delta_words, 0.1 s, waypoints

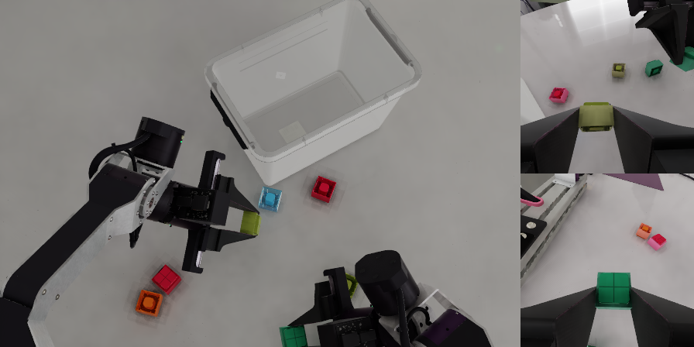R 52 853 127, -73 68 3, -17 -23 96, 31. L -15 826 281, 77 64 0, -18 22 -96, 31. Camera 946, 0 92 40, 100 0 0

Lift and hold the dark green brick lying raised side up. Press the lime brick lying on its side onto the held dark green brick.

R right 6 up 54 away 28 tipaway 12 ccw 3 tipleft 9 close 31 L right 2 up 67 near 23 tipaway 11 cw 6 tipright 6 close 31
